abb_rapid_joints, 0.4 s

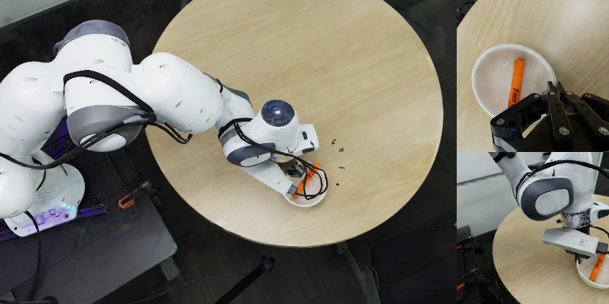R joints -15 37 -9 -119 -11 163 -37, 550 -268 65, 6 -19 -98, -38 90 -20, 7. Camera 249 -463 1316, 15 25 -96, 85 -52 0
MoveAbsJ [-15.4,36.5,-9.5,-118.7,-10.7,162.8,-36.9], vmax, fine, tool0;
g_MoveTo 7.1;

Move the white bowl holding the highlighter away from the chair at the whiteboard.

MoveAbsJ [-16.0,38.6,-8.9,-117.8,-10.4,164.6,-37.2], vmax, fine, tool0;
g_MoveTo 0.0;
